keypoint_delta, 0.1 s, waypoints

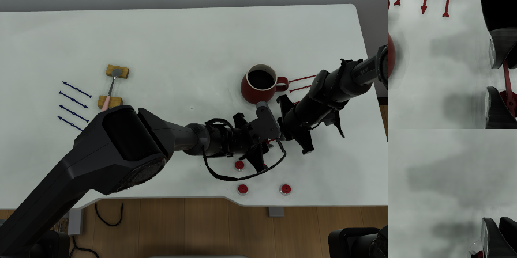R 212 814 286, -20 98 -8, 34 -1 -94, 8. L 170 814 270, 64 73 23, 34 0 -94, 21. Camera 855, -1 94 35, 100 1 0

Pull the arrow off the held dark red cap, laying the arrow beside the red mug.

R499496500504501493499501508 L500499500495500509502500491
